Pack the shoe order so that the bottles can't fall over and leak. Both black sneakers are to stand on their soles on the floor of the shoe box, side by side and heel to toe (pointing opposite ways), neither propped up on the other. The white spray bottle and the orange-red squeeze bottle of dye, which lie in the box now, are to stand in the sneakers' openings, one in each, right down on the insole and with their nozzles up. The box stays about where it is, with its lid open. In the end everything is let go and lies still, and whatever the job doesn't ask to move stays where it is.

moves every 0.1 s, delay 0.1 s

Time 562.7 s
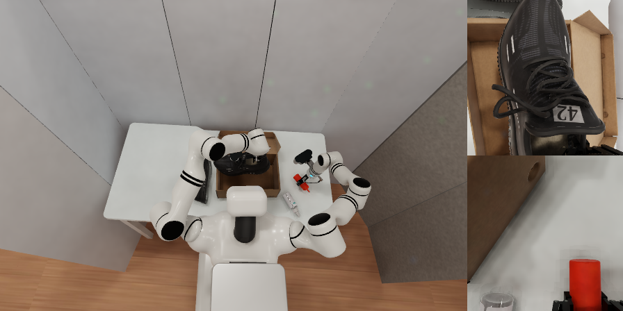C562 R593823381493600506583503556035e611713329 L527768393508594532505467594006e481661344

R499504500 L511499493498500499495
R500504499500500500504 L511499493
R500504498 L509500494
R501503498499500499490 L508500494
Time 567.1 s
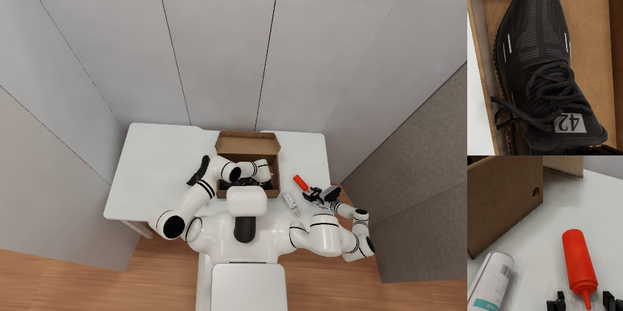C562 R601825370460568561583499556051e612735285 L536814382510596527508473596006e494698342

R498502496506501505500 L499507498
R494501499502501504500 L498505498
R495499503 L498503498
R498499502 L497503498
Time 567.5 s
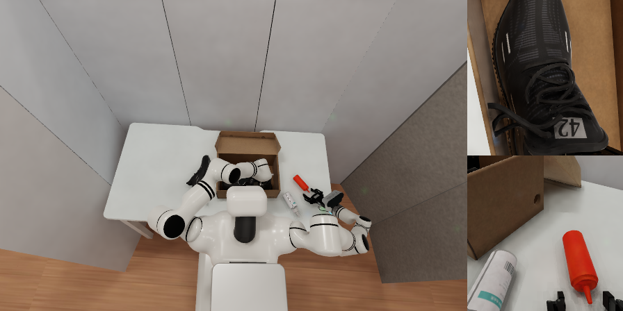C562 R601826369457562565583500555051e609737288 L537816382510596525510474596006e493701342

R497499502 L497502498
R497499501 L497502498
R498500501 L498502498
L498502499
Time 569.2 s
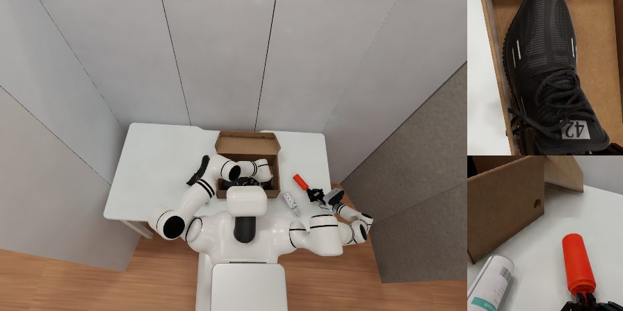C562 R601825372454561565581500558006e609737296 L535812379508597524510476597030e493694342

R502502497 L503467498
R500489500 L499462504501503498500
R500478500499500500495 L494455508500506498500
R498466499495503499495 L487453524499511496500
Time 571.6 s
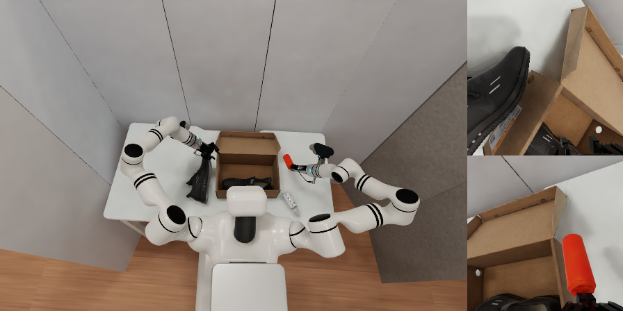C562 R570778381468586540590540486006e627683308 L478778397556583505567452556030e414688347

R491494505498506501495 L478508490502501496500
R488493504496510503495 L476507485506505494500
R483490505497509503495 L467512480505504495500
R491494504499505501495 L477509487502502497500
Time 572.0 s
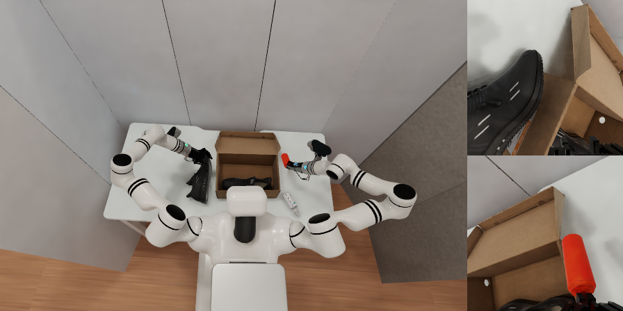C562 R565775382469587539586543472006e626682312 L468781391562578507567443548030e405693339

R491495504499505502495 L482508486503501496500
R489495503496510503495 L480508482506503494500
R485493504496510503495 L471514474505504495500
R490495504498505502495 L481509485502501497500
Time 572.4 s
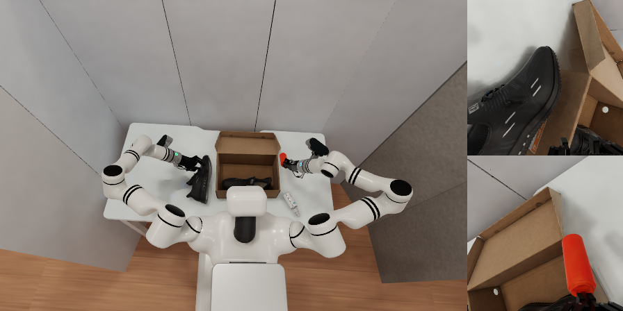C562 R560772382471587539580545460006e624683316 L460785384567573509566435539030e399697331

R491496502498505502495 L484508485503500497500
R491496501496510504495 L483509479507503495500
R487494503496510504495 L476514470505503494500
R492497502497505502495 L485510481502501496500
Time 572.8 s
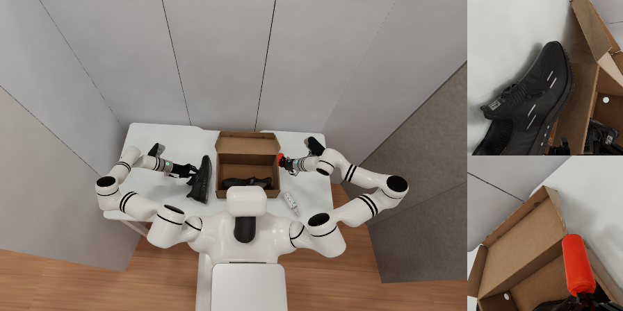C562 R556770382471588538572547448006e622683320 L453788376572569511564429530030e395701322

R490496502496507504495 L487509483503500496500
R489495501493513506495 L484508478507502495500
R490496502495508504495 L485510480503500497500
R490497501495508505495 L495505491
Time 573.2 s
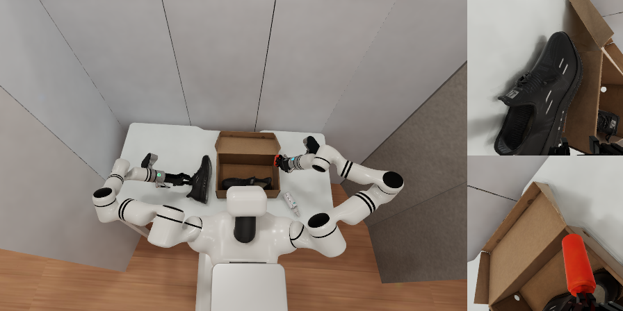C562 R551769382470589535561546436006e620684324 L447792368575564514560424523030e393706315

R489496500492513507495
R487496498490514508495 Le501498504
R487496499490514509495 Le501498505
R488498498490514509495 L499499503
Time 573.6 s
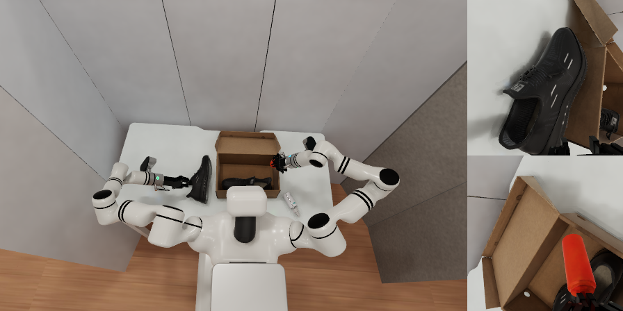C562 R546767381466589530543543421006e618684327 L447792366576563514559423524030e393707314

R489498497490514509495 L499499503
R489498496490513509495
R490499496490513510495
R492500496489513510495
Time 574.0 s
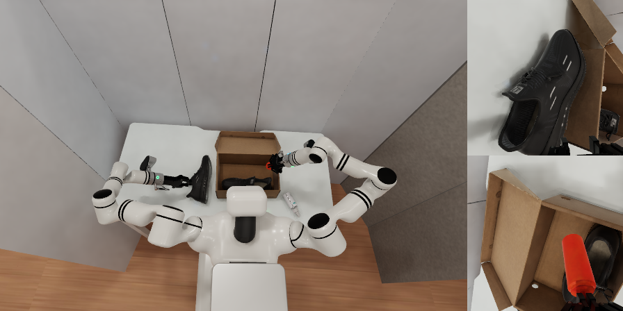C562 R540766379460588524521534408006e617686328 L447792367576563515559423523030e393707314

R493501496489514510495
R492500496489514510495
R493501495490512510495
R497501498494507507495
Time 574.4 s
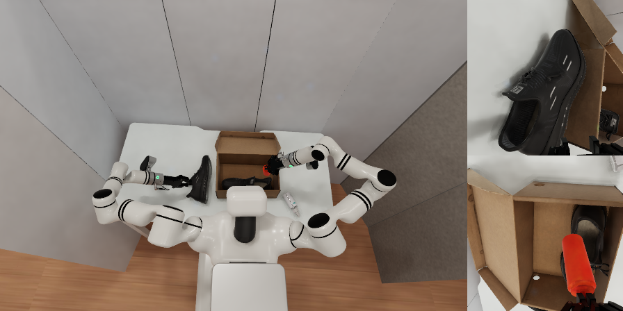C562 R537766376451585518499520402006e618689327 L447792367576563515559423523030e393706314

R498501498494507506495
R496500498493509507495
R496501497493509507495
R497502497493509507495
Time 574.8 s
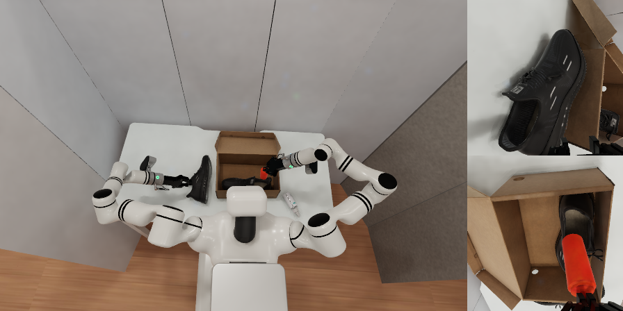C562 R535766374445582516486510401006e619691325 L447792367576563515559423523030e393706314

R497501497492509507495
R499501499495505504495
hold
R501501502
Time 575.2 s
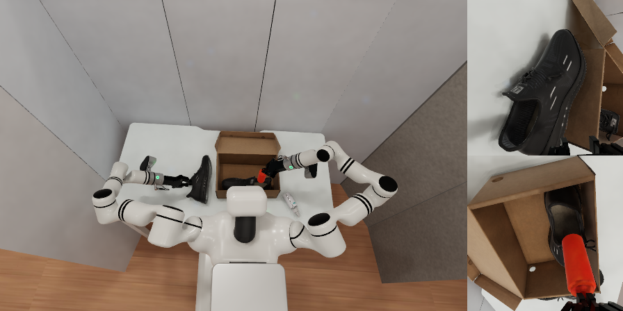C562 R533766372441579514477500403006e620693324 L447792367576563515559423523030e393706314

R501501502
R501501502
hold
hold
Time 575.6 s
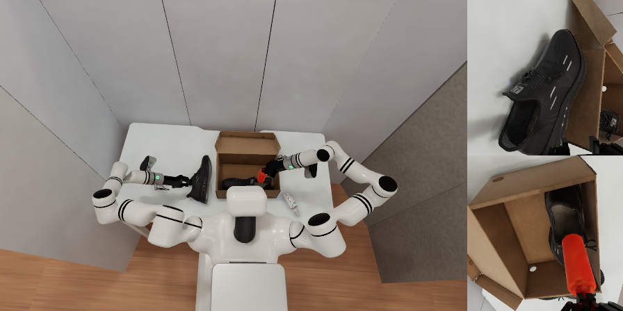C562 R533766373440579514477500403006e620693324 L447792367576563515559423523030e393706314

hold
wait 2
R501503500 L500503499500500500531
R501506501 L500505499499500500531
R501506501 L501506499499500499519
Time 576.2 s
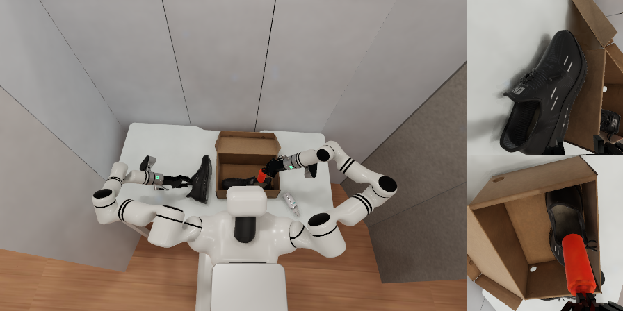C562 R534767373440579514477500403006e620694324 L446793367576563515560423524049e393707314

R500506502 L502506499
R501507502 L503507499
R501506501 L503506499
R500506501 L503506498
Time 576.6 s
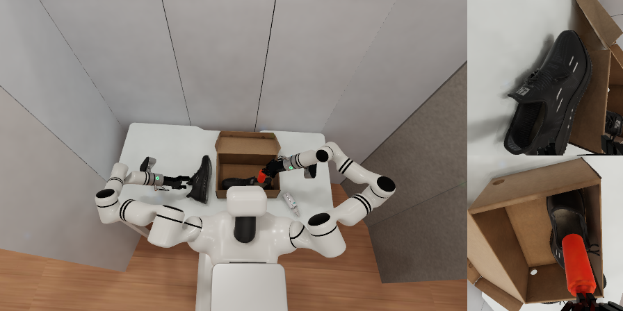C562 R534770374441579514477500403006e620695324 L446795367576563515559423524060e394709315

R500507501 L502507498
R500507501 L502506498
R500506500 L502506498
R500507500 L502507498
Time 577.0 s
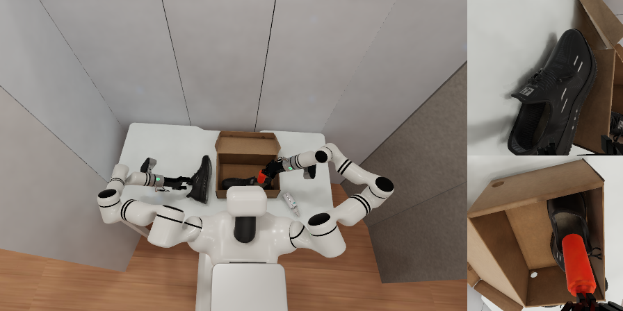C562 R534772374441579514477500403006e620697324 L446797367576563515559423524060e395711316

R501507500 L503507498
R500507500 L503506499
R500507501 L502506499
R500506500 L502506498
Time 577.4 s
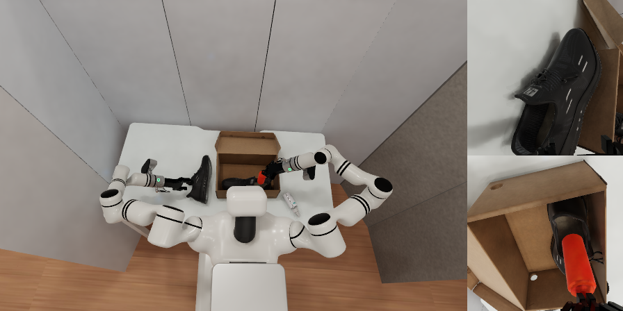C562 R534775374441579514477500403006e619698324 L446800367576563515559423524060e396713316

R500506500 L503506498
R500507500 L503507498
R500507501 L503506498
R500507501 L503506498
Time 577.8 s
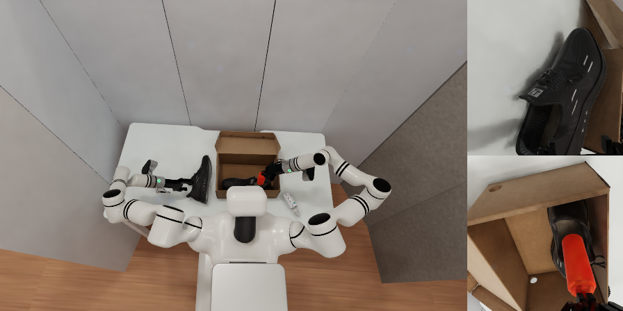C562 R534777374441579514477500403006e619700324 L446802367576563515559423524060e397715317

R500507500 L503507499
R500506500 L503507498
R500506500 L504506498
R500507500 L504506498
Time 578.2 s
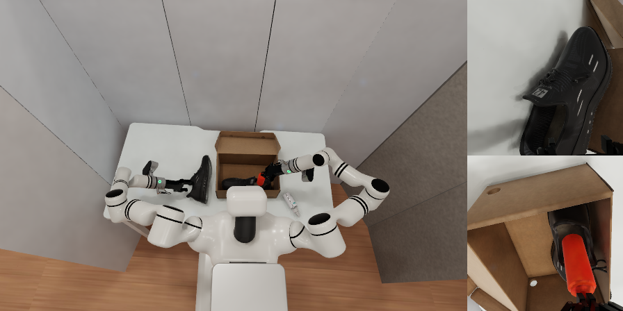C562 R534780374440579514477500403006e619702324 L446804367576563515559423524060e398717318

R500507500 L504506499
R500507500 L505506499
R500507500 L506506499
R500506500 L506505498
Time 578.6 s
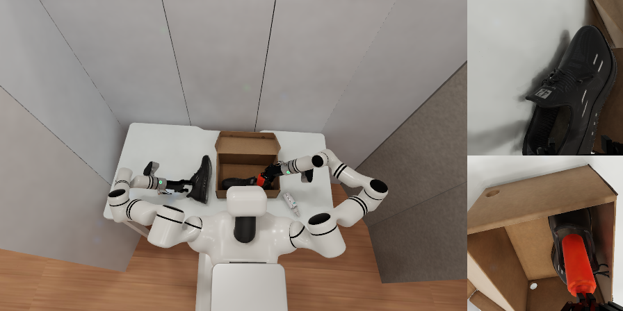C562 R534783374440579514477500403006e618703324 L447806367576563515559423524060e399718319

R500506501 L506505499
R500507500 L506505500
R500507500 L506504499
R500507500 L506504499
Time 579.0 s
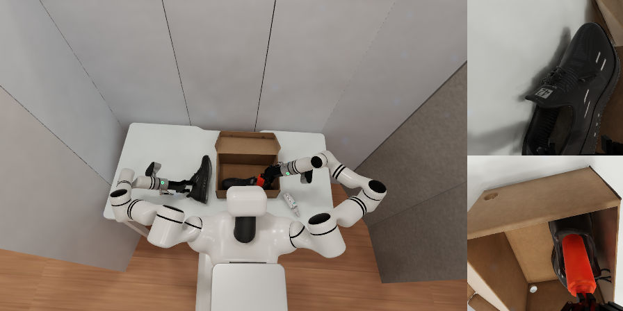C562 R534785374441579514477500403006e618705324 L448808367576563515559423524060e400720319

R500507500 L507504499
R500506500 L508504499
R500506500 L508503499
R500507500 L509503500
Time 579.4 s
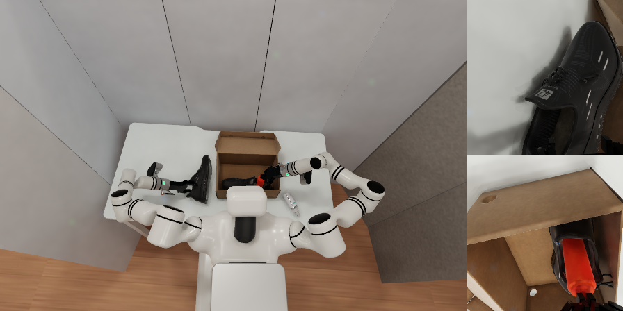C562 R534788374440579514477500403006e618707324 L450809367576563515559423524060e401720319

R500507500 L508502499
R500507500 L508502499
R500507500 L508503499
R500506500 L507503499
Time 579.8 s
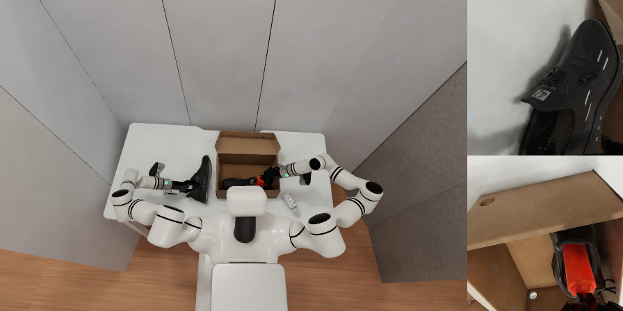C562 R534790374440579514477500403006e617708324 L452810368576563515559423524060e401721319

R500506500 L508502499
R500507500 L509503500
R500507500 L509502499
R499506500 L508502499
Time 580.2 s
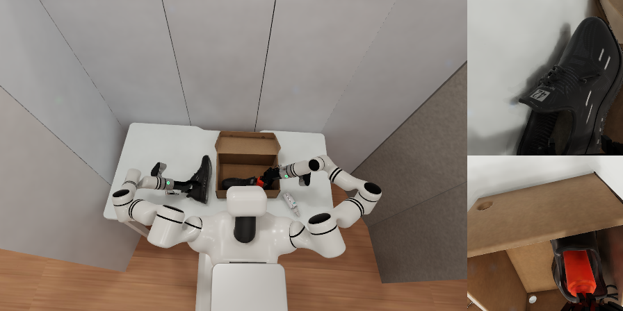C562 R534793374440579514477500403006e617710324 L454811368576563515559423524060e402721319

R500507500 L507502499
R500504500 L505502499
L504501499
L503501499
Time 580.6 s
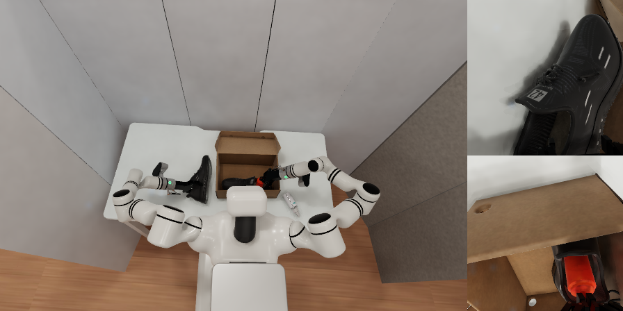C562 R534795374440579514477500403006e616711324 L456811368576563515559423524060e402722319

L503501499
L502501499
L502501499
L502500499
hold
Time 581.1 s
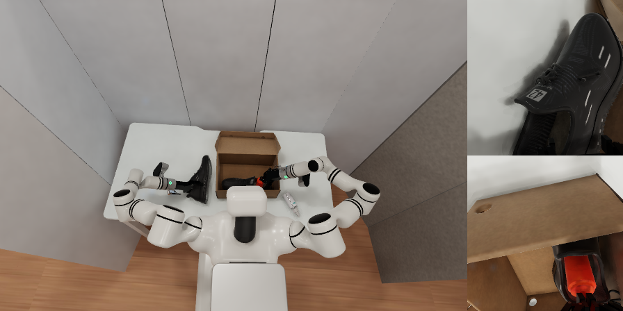C562 R534795374440579514477500403006e616711324 L456812368576563515559423524061e402722320

hold
hold
hold
R500500500500501501540 L500500500500500500460
R500500500500501501540 L500499500500500500460
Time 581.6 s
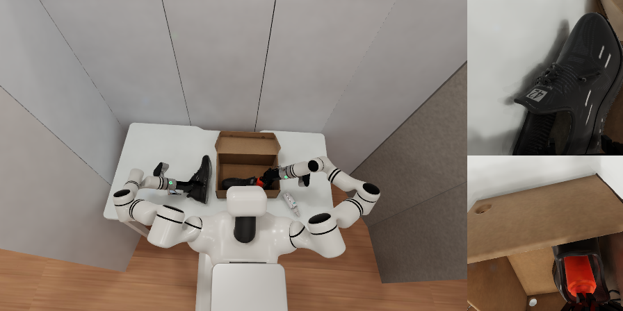C562 R534795374440579515477500403010e616711323 L457812368576563514559423524055e402722320

R500500499500500500540 L500498500500500500460
R500500500500500500528 L494502500499499502466
R504489499500500500515 L491502501499499503469
R509479498500500500506 L490501501500499503471
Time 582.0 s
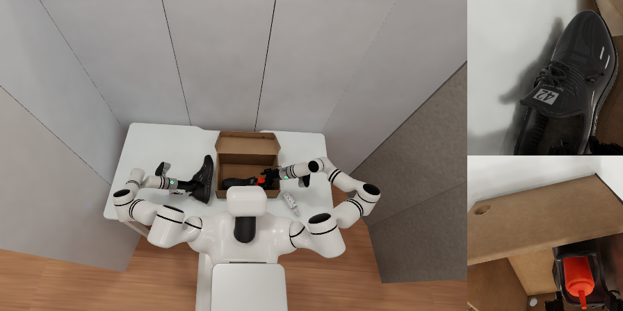C562 R534794374440579515476500403058e617710323 L460809368579560513557421523029e402722320

R517473497502499499500 L490501502500499503472
R522472494503497498500 L491500502500499503474
R521477493503497497500 L492500502500499502475
R522492491507494496500 L492497502500498502476
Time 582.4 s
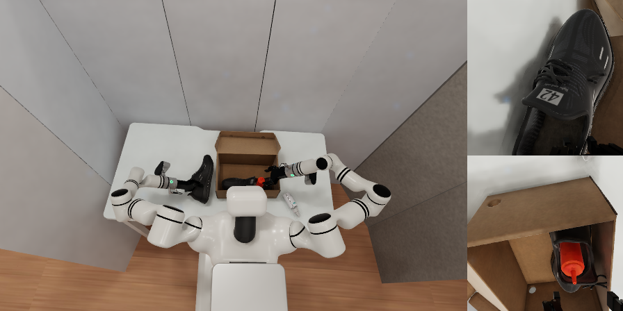C562 R539784372440579515479503402061e621704319 L459808368578561513558422523025e400720319

R524502488511490494500 L493493501500498502477
R527508486512490493500 L493486502500499502477
R525507488513489494500 L492482502500499501480
R525509487512489494500 L492475503501500501485
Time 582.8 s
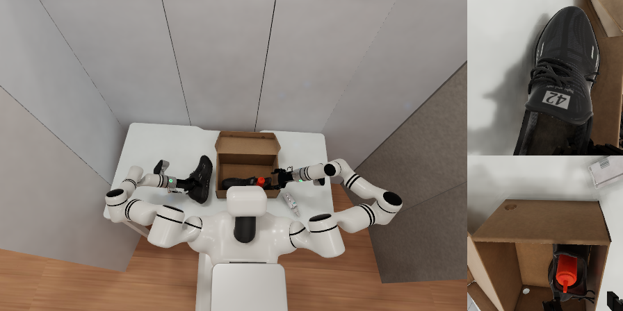C562 R548784368443580519496521402061e626701311 L459803368578562513558422524014e398715318

R525509486511489494500 L494470502501500502489
R522508487510491494500 L496465505503502502492
R520507489509492494500 L496464506505505502495
R515506492508493496500 L497468507506505502500
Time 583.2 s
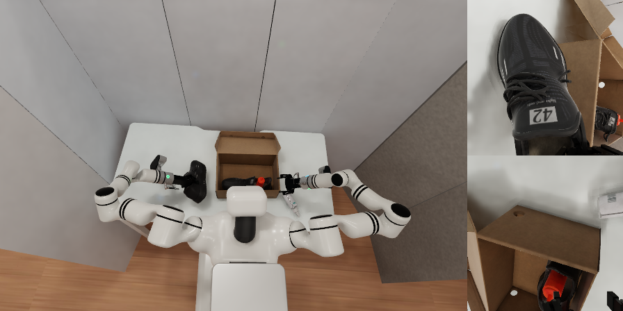C562 R557787363446581523515536408061e628700301 L457792368576563512560423521005e393706316

R517507491509493495500 L499470510508509503500
R519508488511490494500 L499471511511513504496
R520510487512489493500 L501470515513515504496
R519511487512490493500 L501472513512515504496
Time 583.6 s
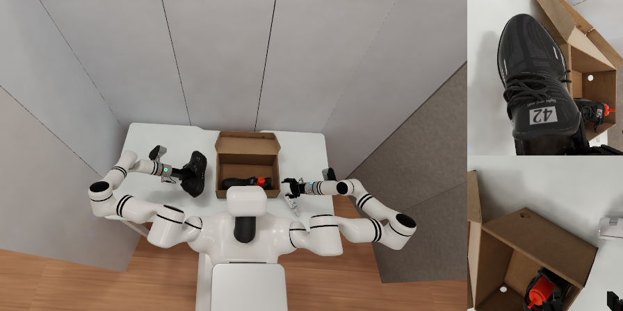C562 R563790360448581529532549419061e629700292 L457781371575566509566425503005e392698318

R518511486512490492500 L502474513512515504496
R517511487511491493500 L503475515513515504496
R515511488511490493500 L506479514512515503496
R514511488512491493500 L509482513511515504496
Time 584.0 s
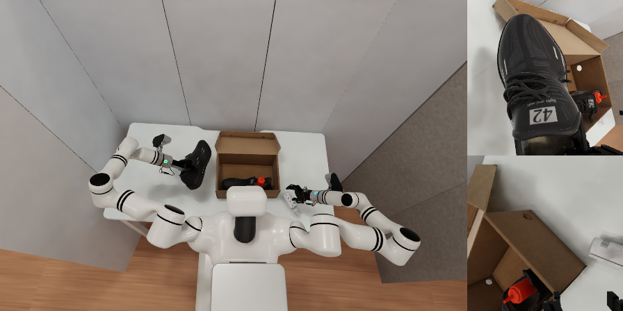C562 R570794355451580535551558437061e629700281 L458771375572569504568431476005e394693324

R514511488512491492500 L512486512511515504496
R513512488511491492500 L516487512511516503496
R512512490511491492500 L518491511510516504496
R511512489511492492500 L522494510510517504496
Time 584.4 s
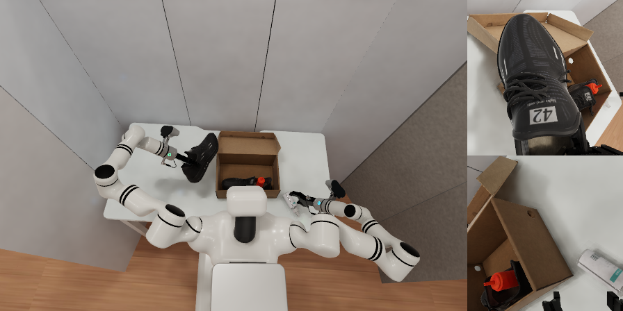C562 R575798351455578542568561459061e626703271 L462767379567574498564440452005e398690330

R509511489511492492500 L525499509509517504496
R508511489510492492500 L527502509509517504496
R508510490511492491500 L528502508509517504496
R507510489511492491500 L529502507508517503496
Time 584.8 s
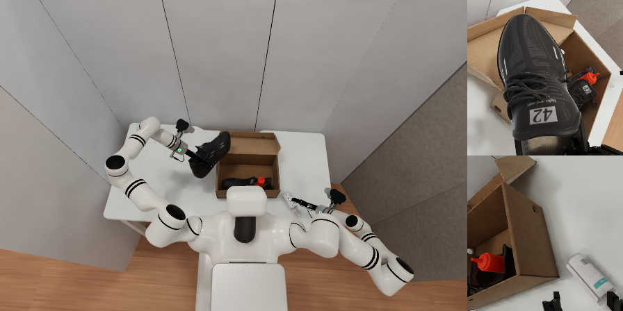C562 R579802347458576549581556482061e620708261 L470768382560579492554452431005e405690339

R506511488510493492500 L528503506508517504496
R505511489510493492500 L527503505508517504496
R504510490510492491500 L526502504509518504496
R503509490510492491500 L525502504509517504496
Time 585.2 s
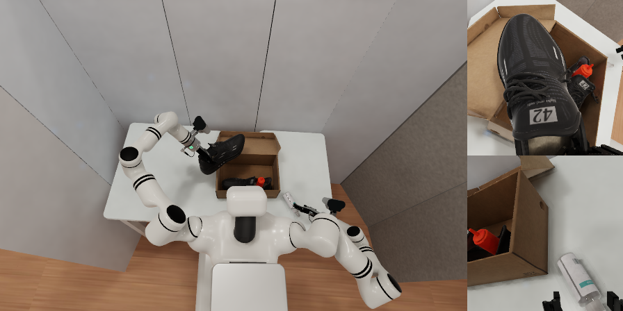C562 R582806344461573556590544504061e611715251 L479770385552585488538464415005e415690347

R502509490510493491500 L525501503509517504496
R502509489510493491500 L525501503509517504496
R502509490510493491500 L524501503509517504496
R502509491510493491500 L524501503508516504496
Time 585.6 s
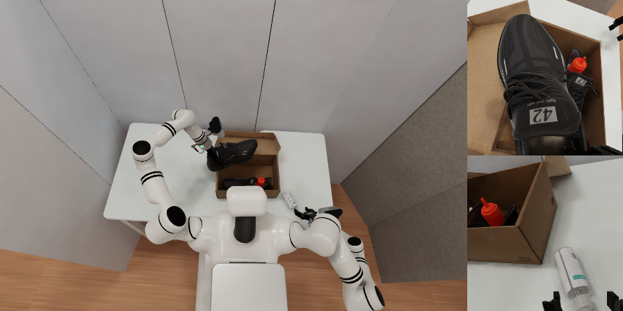C562 R584809340464569563593527524061e600721245 L488772386542590487518477404005e424689353

R500508491511492490500 L523501502508516504496
R500507491510493491500 L522500501508516503496
R499505494505497496500 L515500501506510502496
R500504496503498498500 L513500501505508501496
